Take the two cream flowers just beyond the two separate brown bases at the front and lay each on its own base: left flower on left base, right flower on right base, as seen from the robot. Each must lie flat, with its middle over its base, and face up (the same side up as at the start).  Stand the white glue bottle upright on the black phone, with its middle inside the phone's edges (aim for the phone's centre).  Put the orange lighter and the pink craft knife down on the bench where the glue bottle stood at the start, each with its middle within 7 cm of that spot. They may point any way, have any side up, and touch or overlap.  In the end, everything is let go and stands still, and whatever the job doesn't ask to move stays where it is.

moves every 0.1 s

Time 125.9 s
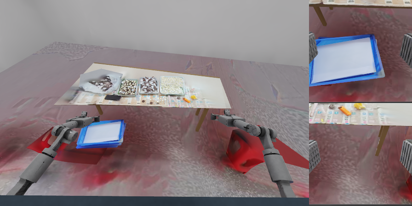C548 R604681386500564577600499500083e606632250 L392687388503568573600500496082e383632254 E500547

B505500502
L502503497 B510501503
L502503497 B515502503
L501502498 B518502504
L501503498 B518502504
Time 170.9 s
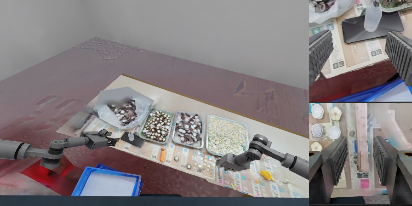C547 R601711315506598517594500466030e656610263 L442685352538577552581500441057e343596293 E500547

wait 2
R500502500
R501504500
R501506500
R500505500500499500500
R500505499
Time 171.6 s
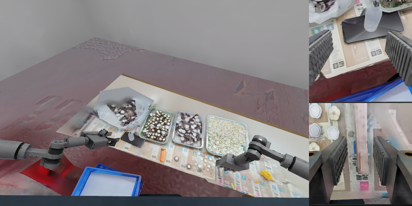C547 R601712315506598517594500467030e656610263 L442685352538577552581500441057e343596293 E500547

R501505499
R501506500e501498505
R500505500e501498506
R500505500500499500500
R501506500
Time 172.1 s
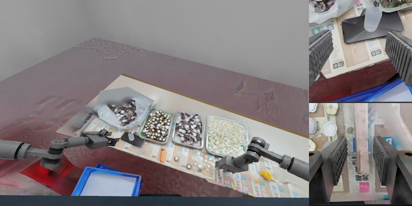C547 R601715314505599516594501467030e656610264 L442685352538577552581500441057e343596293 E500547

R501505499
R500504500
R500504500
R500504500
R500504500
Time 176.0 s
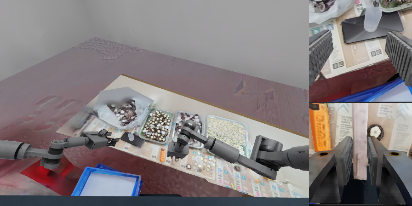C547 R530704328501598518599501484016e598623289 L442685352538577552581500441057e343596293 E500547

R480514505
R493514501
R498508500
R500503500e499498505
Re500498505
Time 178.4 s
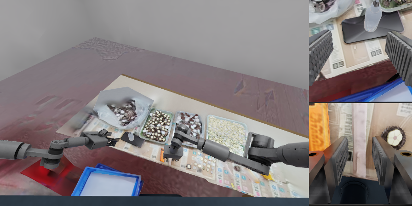C547 R526715330503598517599500485027e593622292 L442685352538577552581500441057e343596293 E500547

R502479499
R505471498
R515467494
R525466490
R526471491
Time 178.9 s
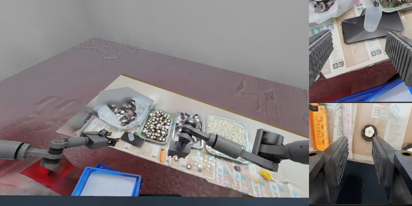C547 R533699327502598518599500485027e601621294 L442685352538577552581500441057e343596293 E500547

R523477491
R517484493
R511490496
R506496498
hold
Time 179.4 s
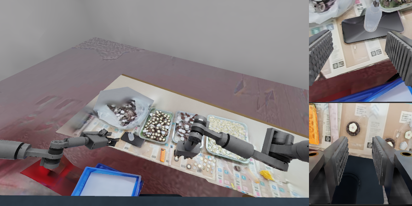C547 R540693324502598518599500485027e608620294 L442685352538577552581500441057e343596293 E500547

hold
hold
hold
hold
hold
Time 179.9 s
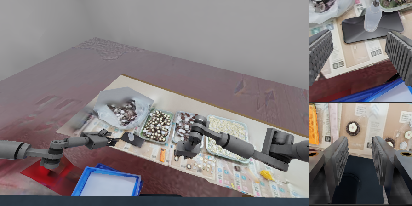C547 R540693324502598518599500485027e609620294 L442685352538577552581500441057e343596293 E500547

hold
hold
hold
hold
hold
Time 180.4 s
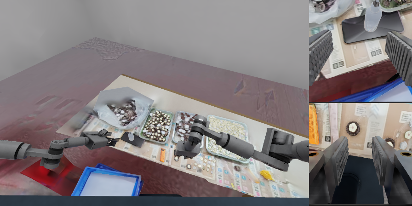C547 R540693324502598518599500485027e609620294 L442685352538577552581500441057e343596293 E500547

hold
hold
hold
hold
hold
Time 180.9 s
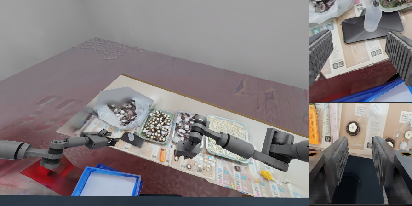C547 R540693324502598518599500485027e609620294 L442685352538577552581500441057e343596293 E500547

done
